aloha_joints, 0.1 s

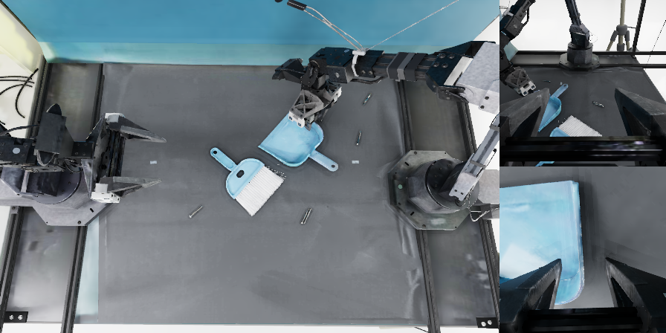R joints -37 24 15 11 66 3, 188 -165 21, -28 -10 -95, 67 -73 -13, 41. L joints -1 -54 69 -2 -12 0, -5 175 290, -1 -100 -5, -100 1 2, 67. Camera -159 14 815, 26 -1 -96, 1 -100 1
[-0.016, -0.934, 1.196, -0.031, -0.213, 0.008, 0.99, -0.649, 0.424, 0.270, 0.192, 1.152, 0.048, 0.60]

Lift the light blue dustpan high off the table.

[-0.016, -0.934, 1.196, -0.031, -0.213, 0.008, 0.99, -0.649, 0.424, 0.270, 0.192, 1.152, 0.048, 0.00]
